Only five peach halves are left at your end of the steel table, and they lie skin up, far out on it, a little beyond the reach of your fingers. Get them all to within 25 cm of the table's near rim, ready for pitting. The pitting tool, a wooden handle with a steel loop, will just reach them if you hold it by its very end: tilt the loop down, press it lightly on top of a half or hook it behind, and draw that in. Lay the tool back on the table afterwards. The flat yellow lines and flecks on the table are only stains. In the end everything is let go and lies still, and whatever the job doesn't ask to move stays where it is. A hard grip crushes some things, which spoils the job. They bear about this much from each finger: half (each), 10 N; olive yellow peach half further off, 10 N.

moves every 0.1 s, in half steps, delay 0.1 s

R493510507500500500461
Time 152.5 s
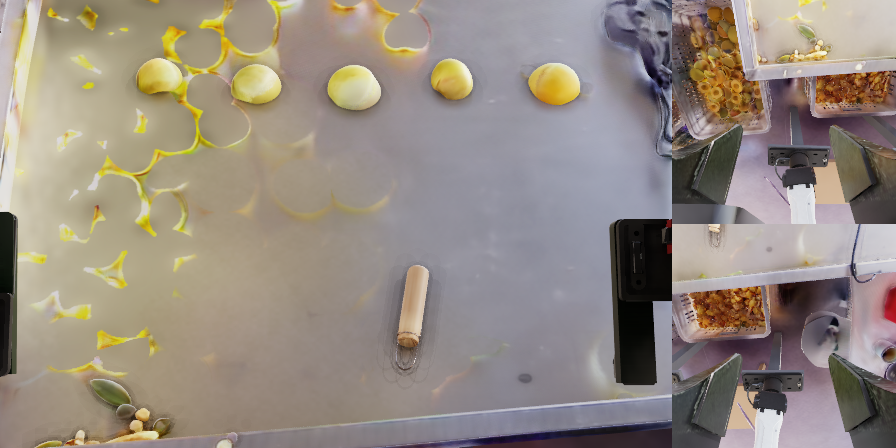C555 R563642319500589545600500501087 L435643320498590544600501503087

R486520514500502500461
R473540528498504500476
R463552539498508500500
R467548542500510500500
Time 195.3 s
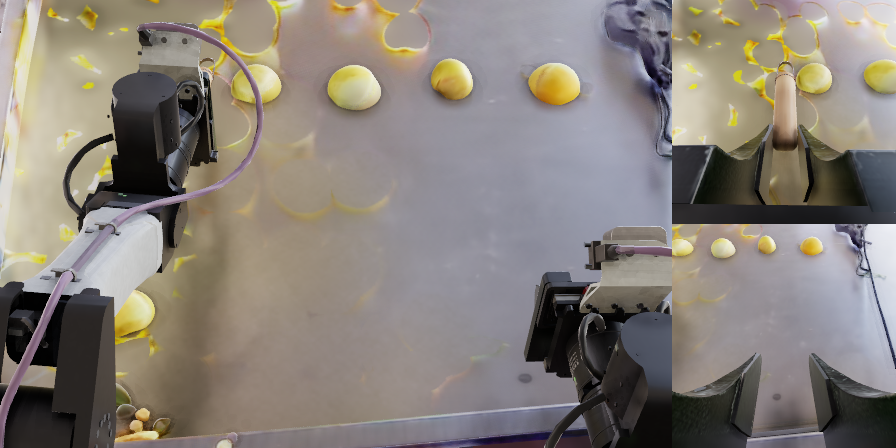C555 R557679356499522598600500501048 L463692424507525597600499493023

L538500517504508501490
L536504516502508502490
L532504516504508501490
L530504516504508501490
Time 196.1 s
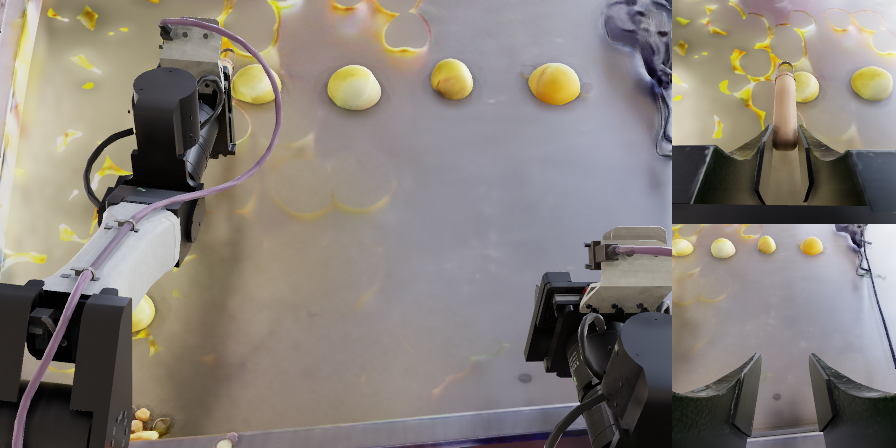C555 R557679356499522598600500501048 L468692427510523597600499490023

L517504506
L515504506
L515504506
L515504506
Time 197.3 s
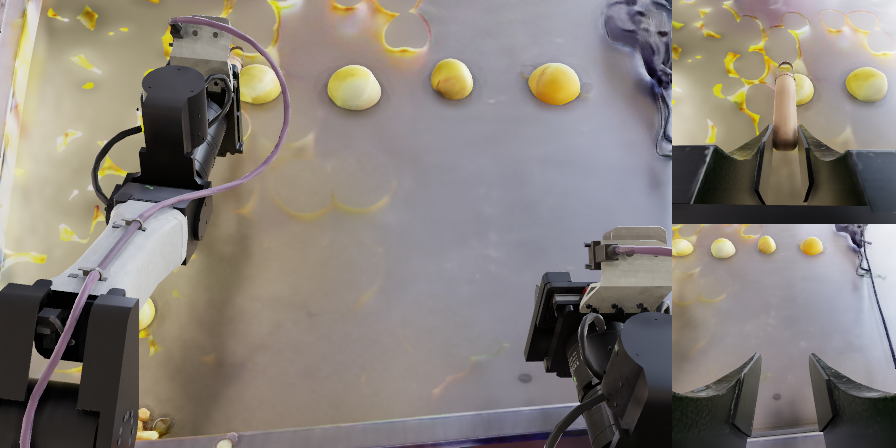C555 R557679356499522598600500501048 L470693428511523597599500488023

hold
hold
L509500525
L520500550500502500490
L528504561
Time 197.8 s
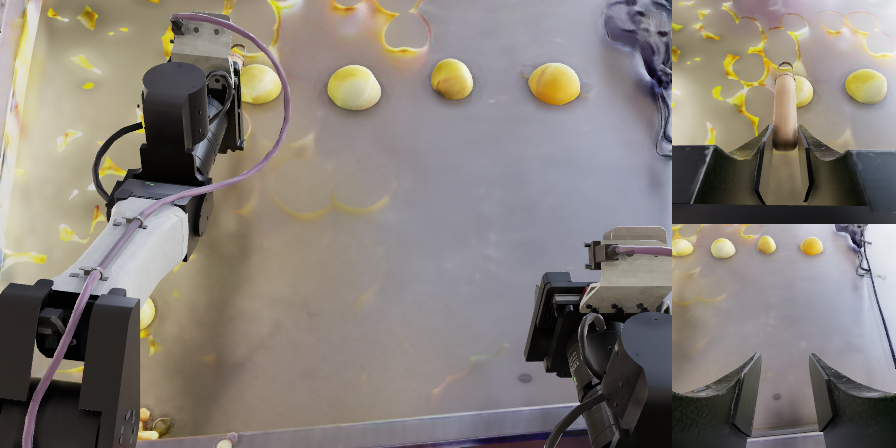C555 R557679356499522598600500501048 L471691430512522597599500488023

L533520550494504501490
L529536525488504502490
L523546507484504502490
L513556490478502503490
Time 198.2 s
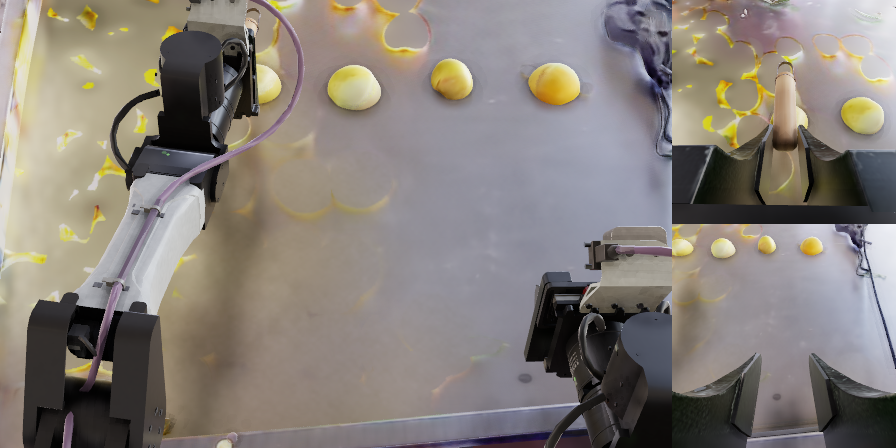C555 R557679356499522598600500501048 L475691440513520597599500486023

L506556483476500503490
L503552479476500503490
L503550479476500503490
L503546479478500503490
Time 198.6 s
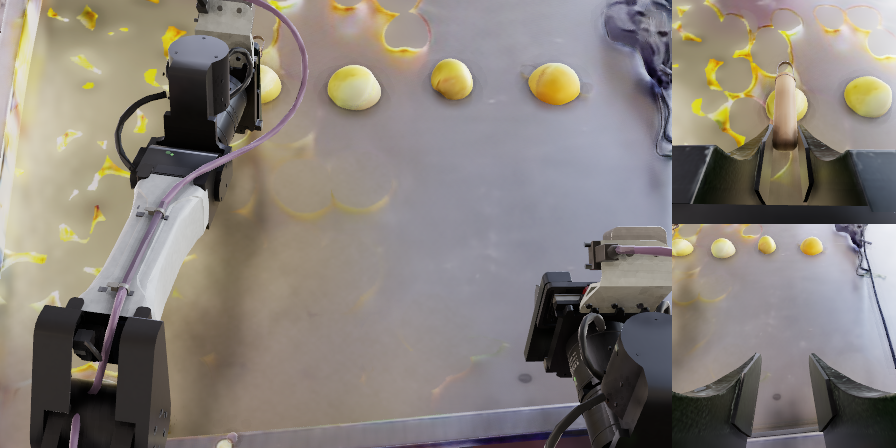C555 R557679356499522598600500501048 L475698437513530594599500486023

L501542480480500503490
L503544477480500503490
L503548475478500503490
L500500500500500500490
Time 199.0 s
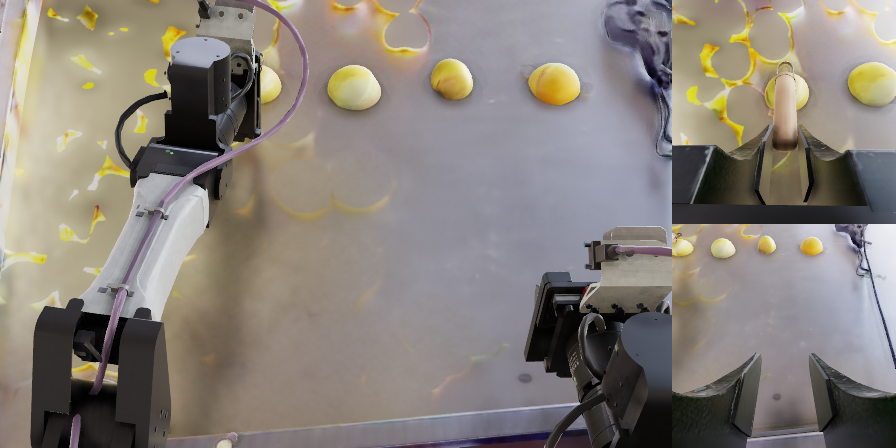C555 R557679356499522598600500501048 L475700436513534593599500486023

L500500500
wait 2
L506474497
L511446493504502499490
L511442489502502500490
L508438485
L507446479496502501490
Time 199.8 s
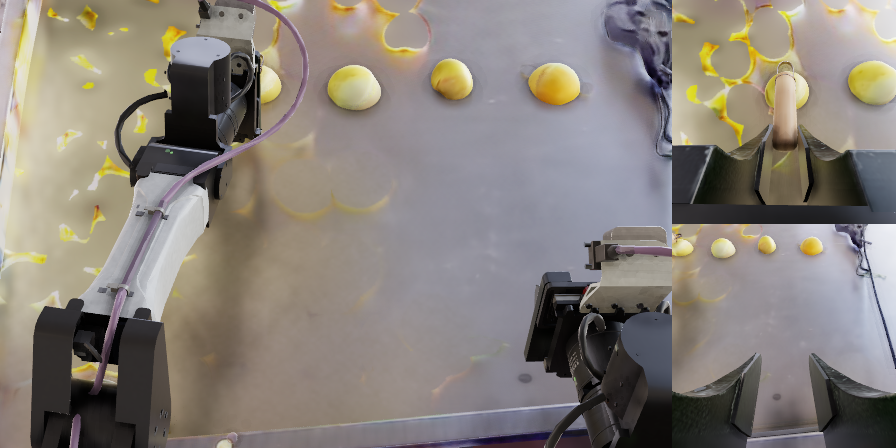C555 R557679356499522598600500501048 L475700436513535593599500486023

L507454475492502501490
L506464469488502502490
L505474461484502502490
L503474457482502502490
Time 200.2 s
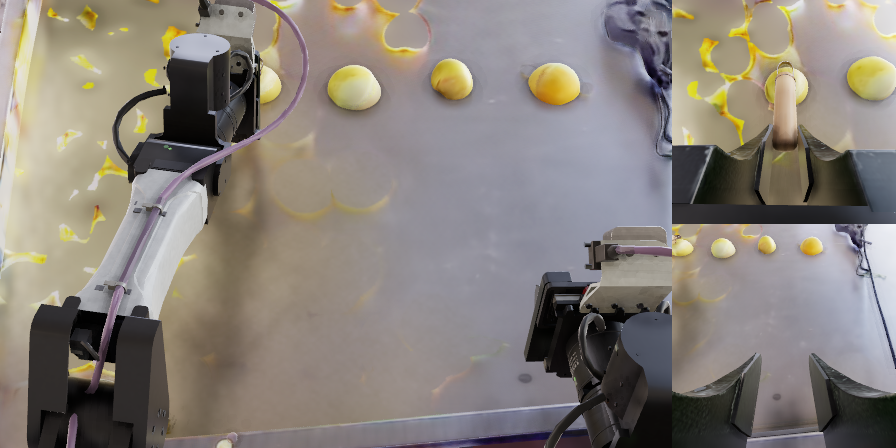C555 R557679356499522598600500501048 L475700434513539591599500486023

L502472455484502502490
L502474451482500502490
L501476447482500502490
L499476446480500504490
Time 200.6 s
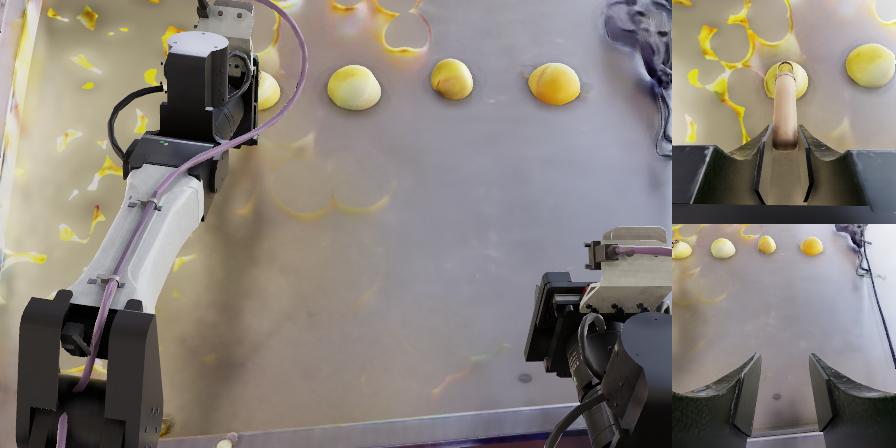C555 R557679356499522598600500501048 L474699430513544589599500486023

L499478442480500504490
L498478440480500504490
L496480438478500503490
L496482440478500503490
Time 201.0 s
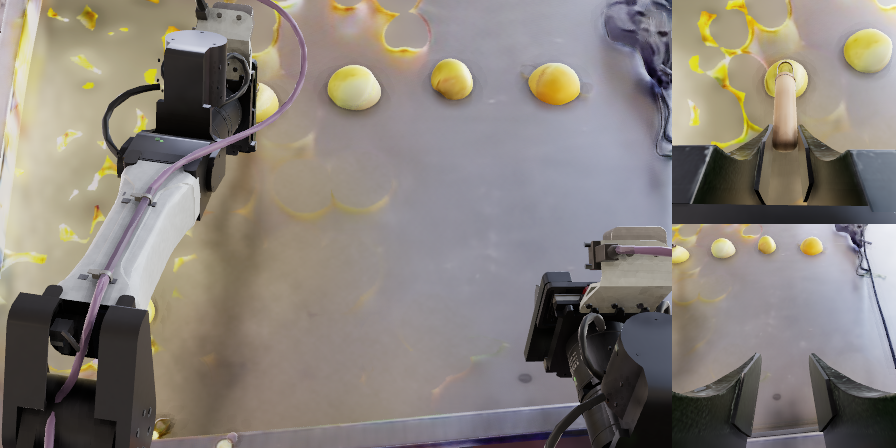C555 R557679356499522598600500501048 L474697425513549586599500485023

L497484442478500503490
L498510456476500503490
L500538468476500505490
L502534486480500503490
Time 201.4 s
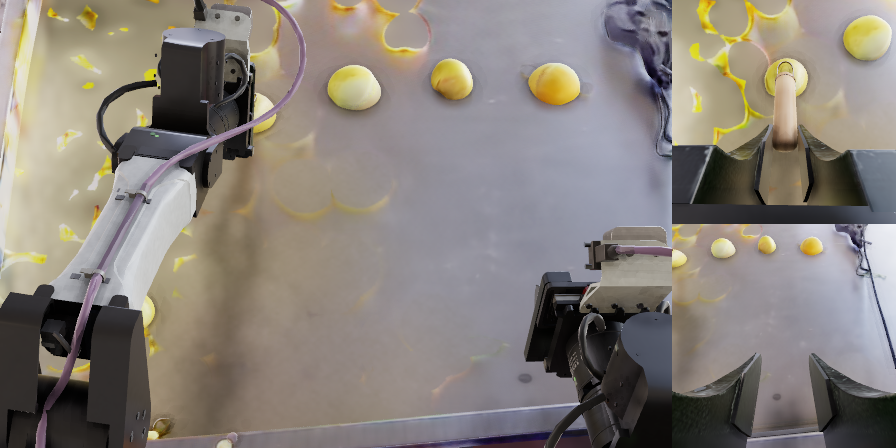C555 R557679356499522598600500501048 L474696422513553584599500485023

L504530499486500502490
L507532507490500501490
L507530507492500501490
L503500494492500501490
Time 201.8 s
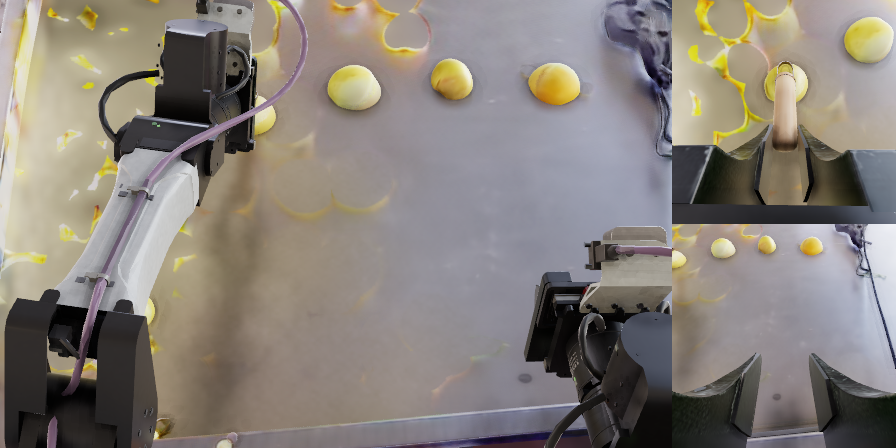C555 R557679356499522598600500501048 L474697424513554583599500485023

L502474482492500501490
L500478468488500502490
L499480462488500502490
L497480448484500502490
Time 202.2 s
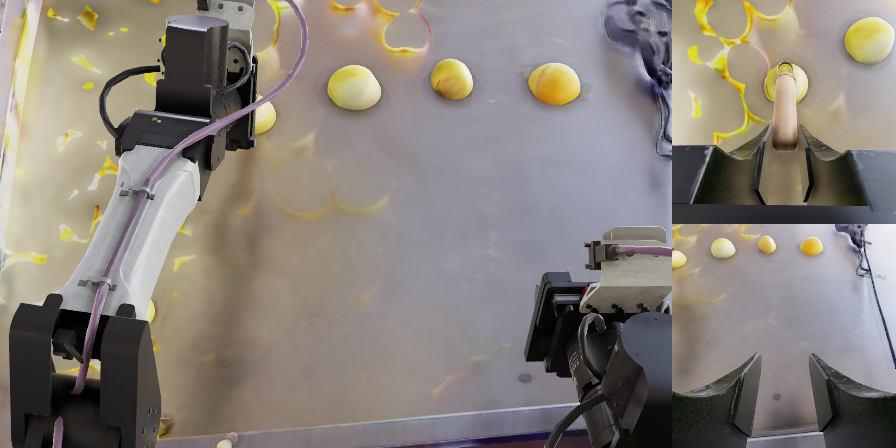C555 R557679356499522598600500501048 L474697424512555582599500485023

L496480434480500503490
L494482424478500503490
L493484416476500505490
L490486406474500505490
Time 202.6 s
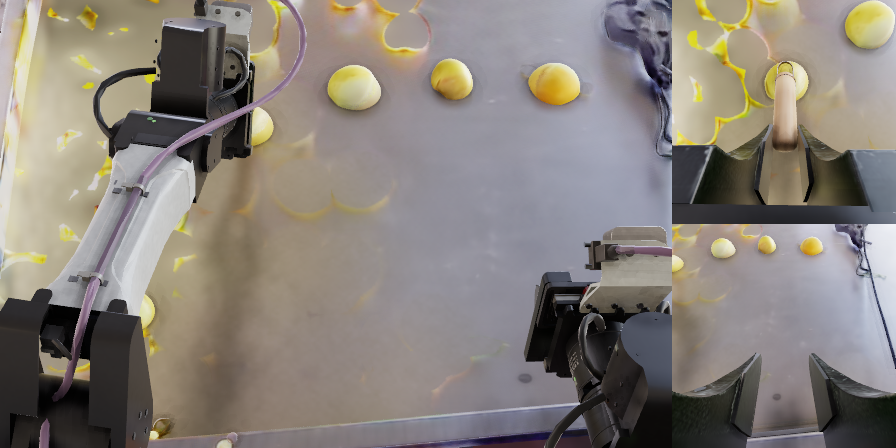C555 R557679356499522598600500501048 L473696417512560579599500485023

L489488401472500505490
L488492391472500505490
L487494385472500505490
L487498381472500505490
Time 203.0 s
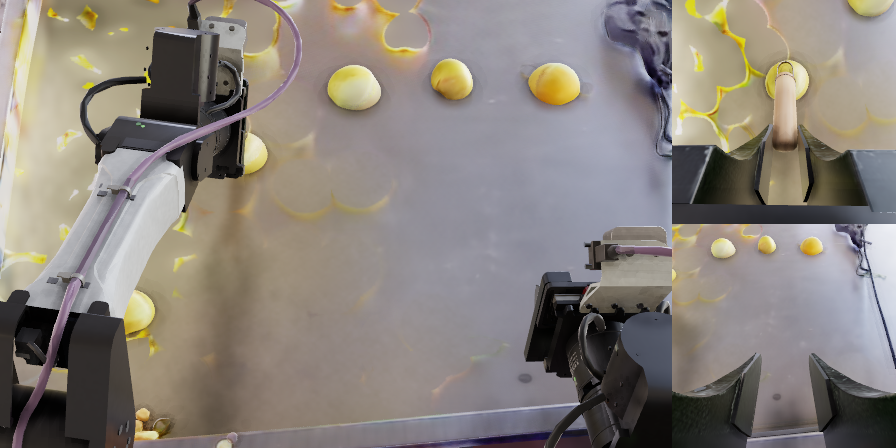C555 R557679356499522598600500501048 L471694406511567574599500485023

L487500383472500505490
L485504381472500505490
L485504379472500505490
L484506373472500505490
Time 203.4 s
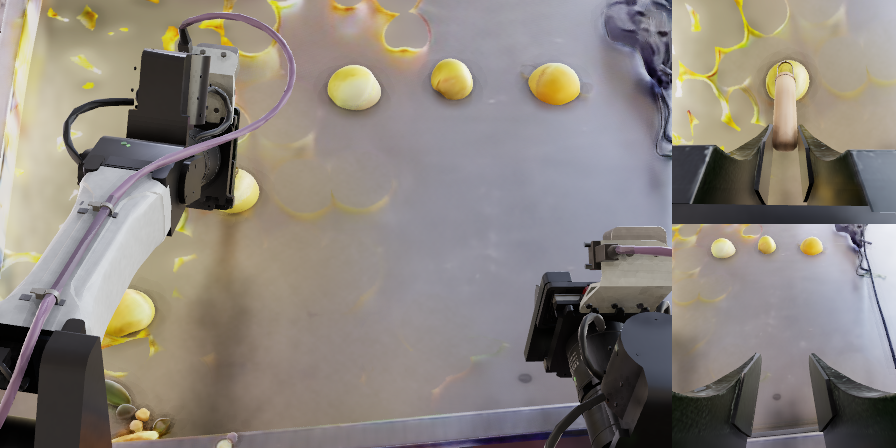C555 R557679356499522598600500501048 L470693394510572569599500485023

L484508373472500505490
L484510371472500505490
L484510371472500505490
L483512369472500505490
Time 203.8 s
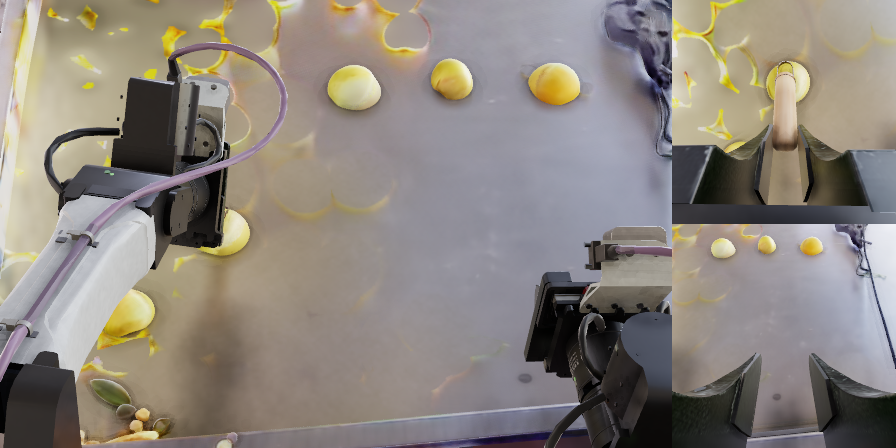C555 R557679356499522598600500501048 L468693381510576564599500485023

L483514367472500505490
L483516369474500505490
L484516373474500505490
L486518387476500505490
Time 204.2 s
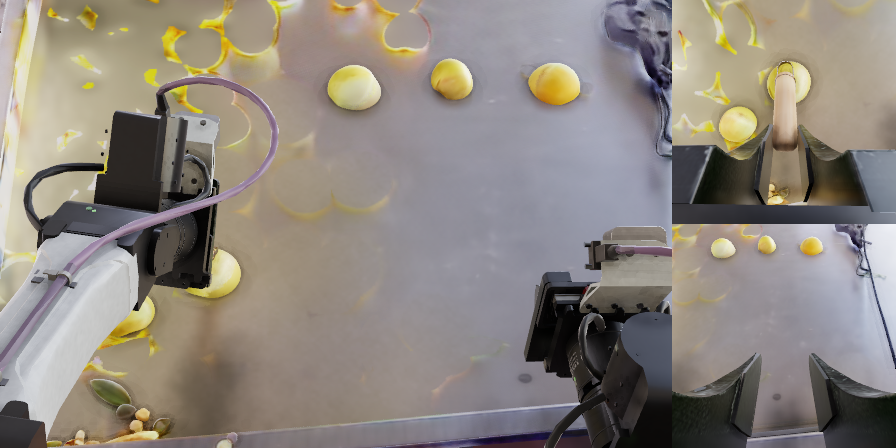C555 R557679356499522598600500501048 L466693368509579561599500485023

L487518401476500505490
L488510423484498504490
L488502439494498501490
L490484451508498499490
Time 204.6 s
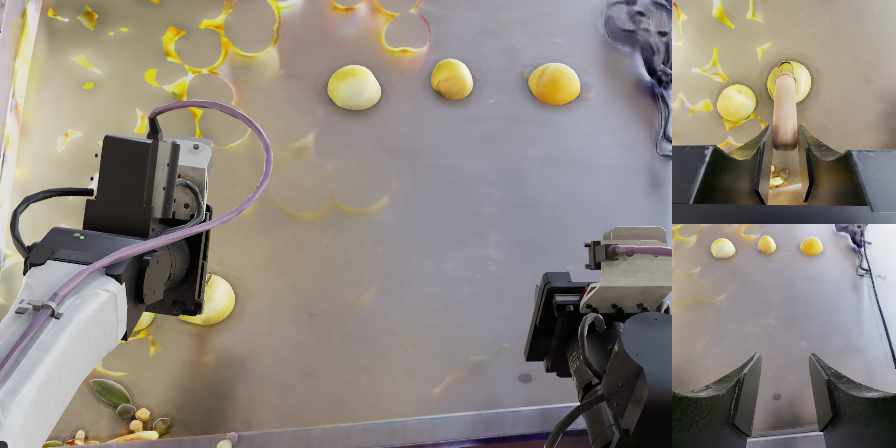C555 R557679356499522598600500501048 L465693362509580560599500485023

L492468467522498497490
L498452486536498495490
L503436508548498494490
L510426531558496493490
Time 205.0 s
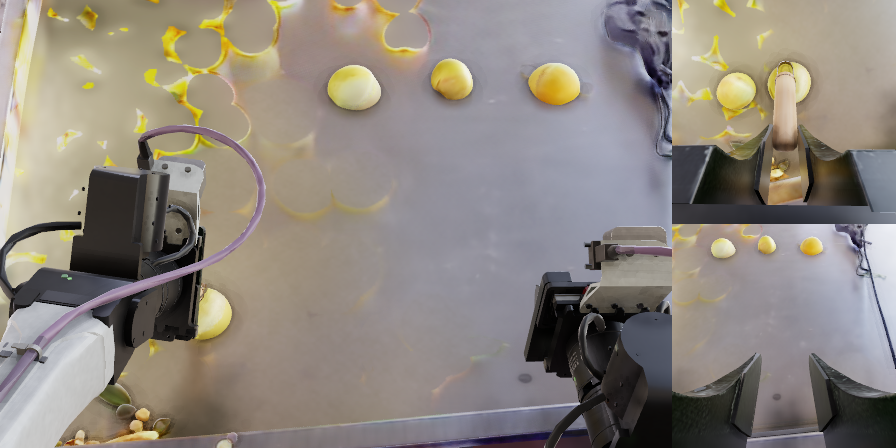C555 R557679356499522598600500501048 L465691358510574566599500485023

L518422546563494492490
L530440565560490492490
L538458574554486495490
L536470578548482494490
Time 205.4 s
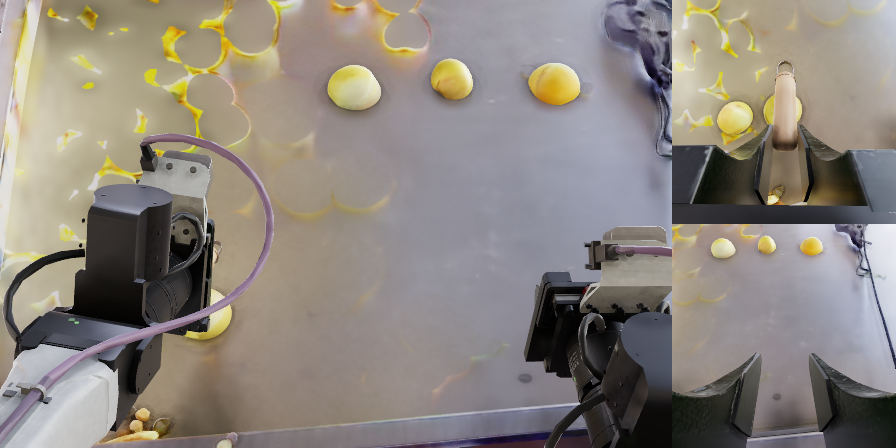C555 R557679356499522598600500501048 L470685366513555582599501483023

L534494580540478495490
L530500579535474494490
L533488585537472493490
L521464570535476492490
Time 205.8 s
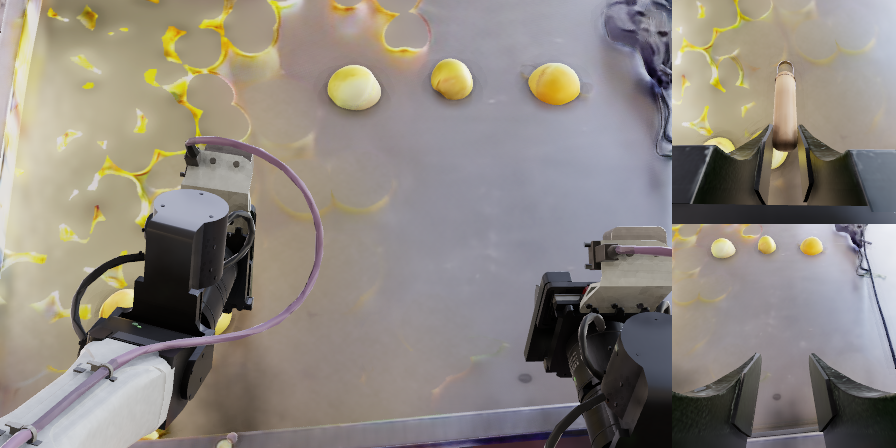C555 R557679356499522598600500501048 L478693376509547588599504488023

L523450574539476491490
L524452576541476491490
L533466587541474491490
L524474560531480492490
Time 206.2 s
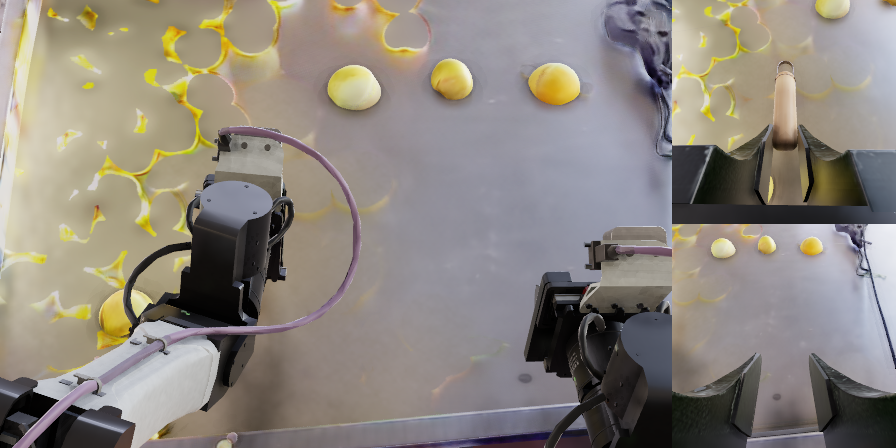C555 R557679356499522598600500501048 L484692388504533594600504495023

L521478558531478492490
L522472564535476490490
L532474579539476489490
L530506561533478492490
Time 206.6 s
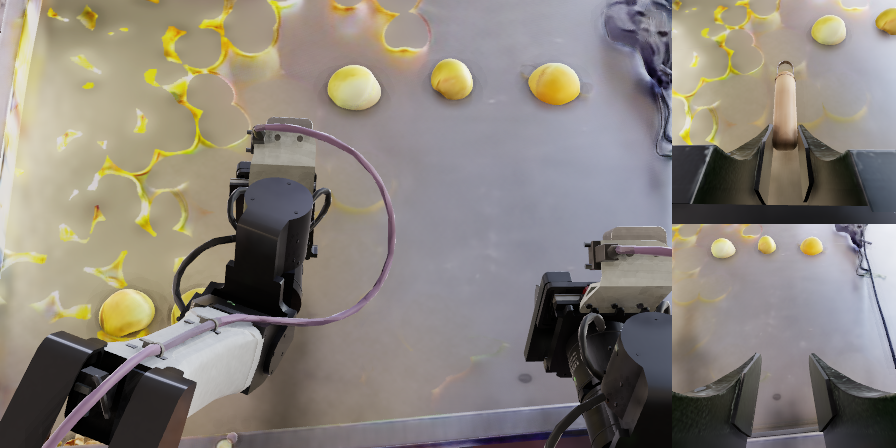C555 R557679356499522598600500501048 L490695398498523597600504501023

L517526542527482493490
L504528530523482493490
L492522519519484494490
L490508513517488494490
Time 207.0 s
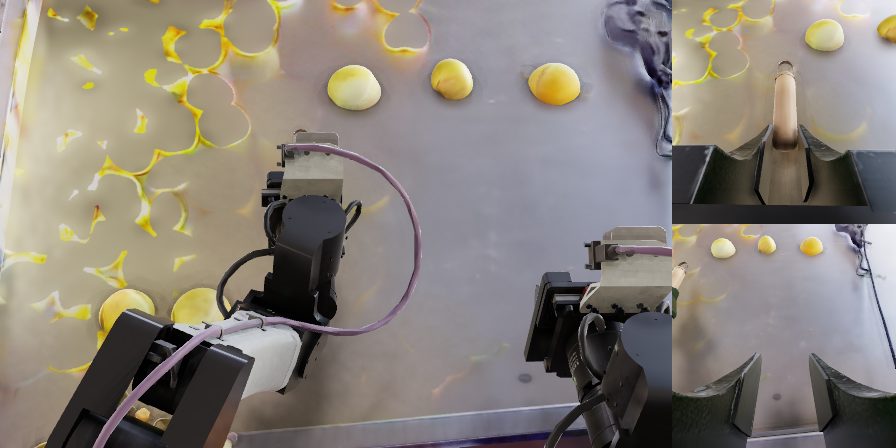C555 R557679356499522598600500501048 L494706403494517598600503505023

L493498507515490494490
L493494507515492494490
L493494505513492494490
L493494505511492495490
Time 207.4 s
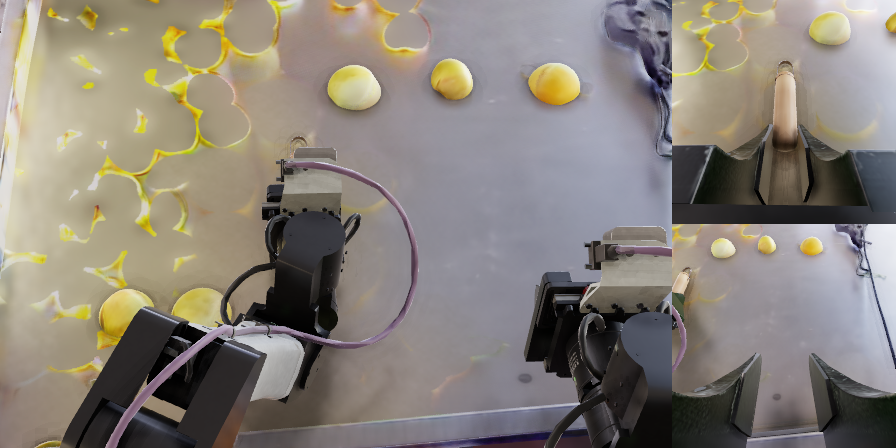C555 R557679356499522598600500501048 L494709403494515599600502506023

L493496505510492497490
L492498503510492497490
L492502503508492497490
L492506501506492497490
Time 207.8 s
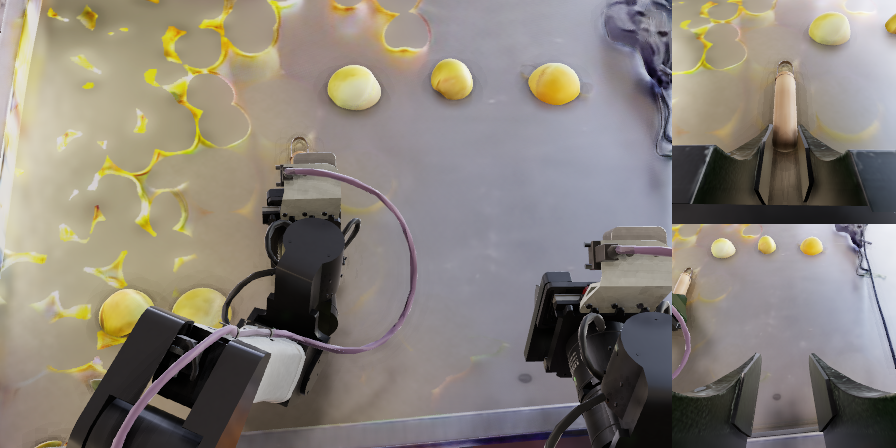C555 R557679356499522598600500501048 L494710404494512599600501506023

L492508499504492498490
L492506497504492499490
L492506497502492500490
L492506497502492500490
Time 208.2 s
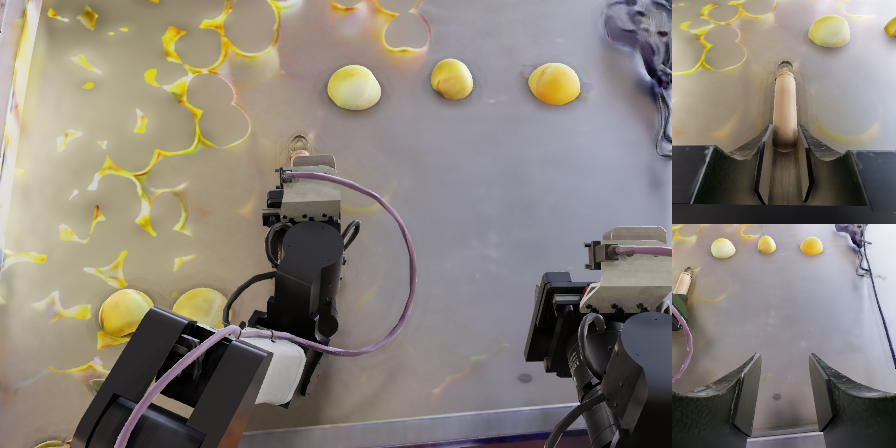C555 R557679356499522598600500501048 L494710404494511599600500506023

L492504497502492500490
L492504497500492500490
L492504497500494500490
L494504497
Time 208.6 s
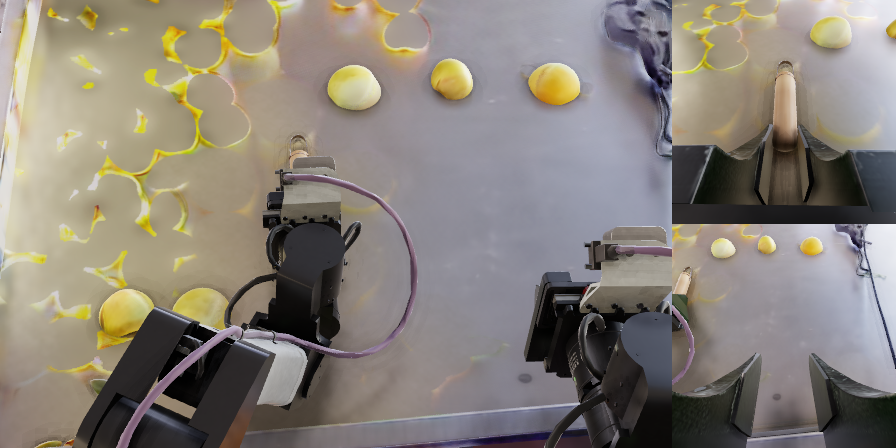C555 R557679356499522598600500501048 L494710404492510599600500508023

L494504497
L496504499
L498504498
L500504498
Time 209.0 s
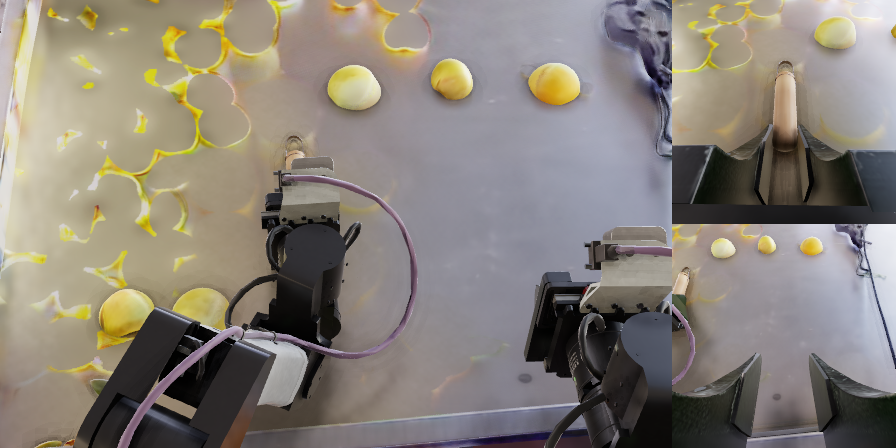C555 R557679356499522598600500501048 L493710404490510599600500510023

L500504498
L500504498
hold
hold
hold
hold
hold
L500504498
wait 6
L500502498500500500525
L500502500500500500525
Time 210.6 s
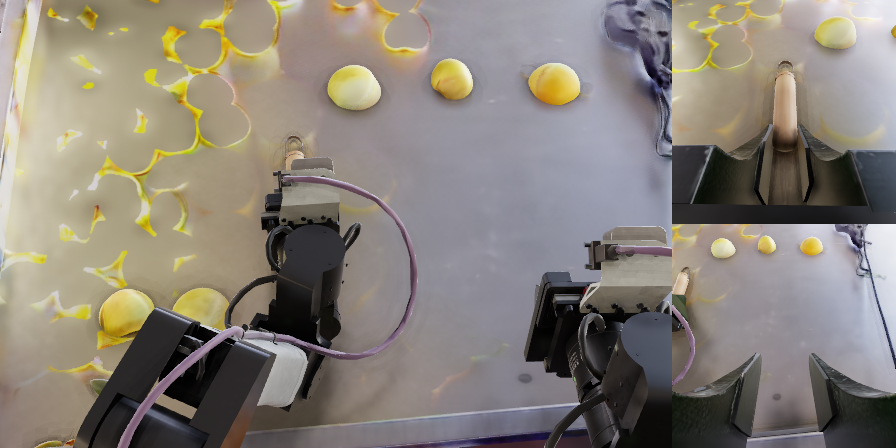C555 R557679356499522598600500501048 L493710404490510599600500510025

L500502500500500500522
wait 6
L501484504
L502472504504500498500
L503442506508500497500
L503412508509500495500
L503406508509500495500
L503378506509500495500
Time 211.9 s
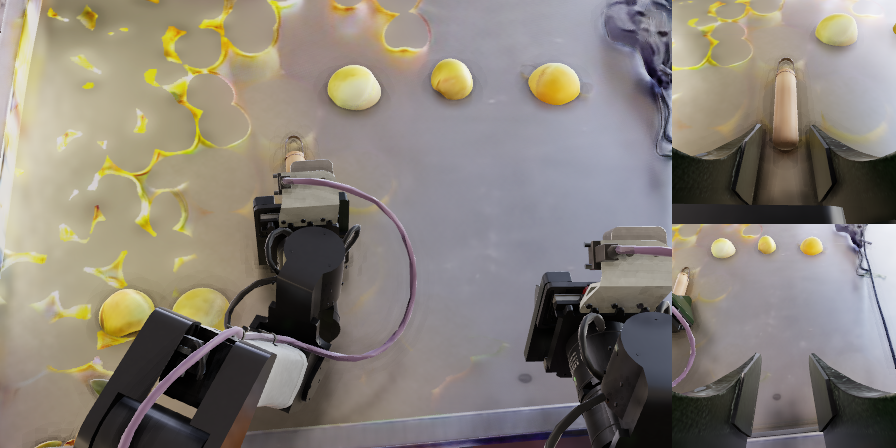C555 R557679356499522598600500501048 L493711403490511599600500510047

L500352502509500495500
L498338498509500495500
R492504503 L481348480507502495500
R483506506 L467372462502502498500
